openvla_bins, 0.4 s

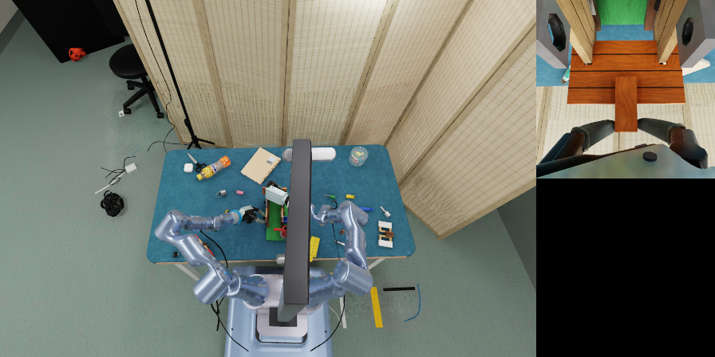R 34 38 1420, 5 -47 88, -100 -4 4, 21, tips -6 75 132, -4 120 140, -12 86 85, -30 86 81, -49 91 78. L -25 199 1381, 93 36 8, 4 -31 95, 63, tips -8 54 136, -7 137 144, 5 86 85, 23 87 81, 41 93 78. Camera 1403, -1 -49 -87

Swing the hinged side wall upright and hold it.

130 130 126 128 128 128 0 128 128 128 128 128 128 128 128 128 128 128 128 128 128 128 128 128 128 128 128 128 178 128 128 128 128 128 128 128 128 128 128 128 128 128 128 128
